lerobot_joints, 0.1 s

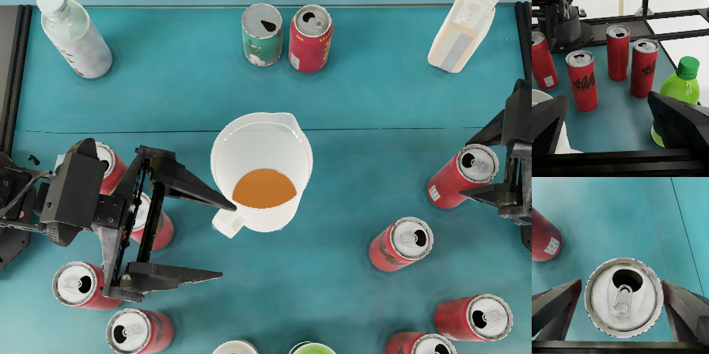R joints -12 -52 69 1 36 -1, 46 -261 130, 14 58 -80, 98 -22 1, 64. L joints -10 -22 50 0 -17 0, -74 60 272, -17 -96 -21, -99 17 1, 65. Camera -165 6 807, 28 1 -96, 0 -100 -1
{"right_j1.pos": -12.0, "right_j2.pos": -52.0, "right_j3.pos": 69.4, "right_j4.pos": 0.8, "right_j5.pos": 36.2, "right_j6.pos": -1.1, "right_grip.pos": 99, "left_j1.pos": -10.4, "left_j2.pos": -21.6, "left_j3.pos": 49.9, "left_j4.pos": 0.3, "left_j5.pos": -16.6, "left_j6.pos": -0.4, "left_grip.pos": 100}

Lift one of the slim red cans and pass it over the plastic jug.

{"right_j1.pos": -11.8, "right_j2.pos": -51.9, "right_j3.pos": 70.6, "right_j4.pos": 0.0, "right_j5.pos": 34.9, "right_j6.pos": 0.3, "right_grip.pos": 73, "left_j1.pos": -10.4, "left_j2.pos": -21.6, "left_j3.pos": 49.8, "left_j4.pos": 0.3, "left_j5.pos": -16.6, "left_j6.pos": -0.4, "left_grip.pos": 100}
